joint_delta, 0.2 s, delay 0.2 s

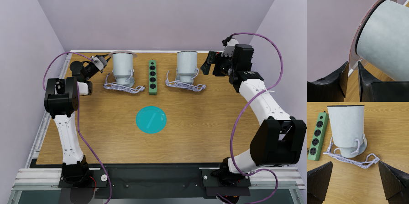R joints 0 86 69 -11 -16 7, 446 -257 223, 85 27 -46, 18 -96 -23, 82. L joints 5 132 74 72 50 26, 587 244 149, 70 -69 16, -49 -64 -59, 16. Camera -140 16 854, 53 -1 -85, -1 -100 1

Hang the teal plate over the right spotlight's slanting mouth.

R500500500500500500501 L500497500500500500500
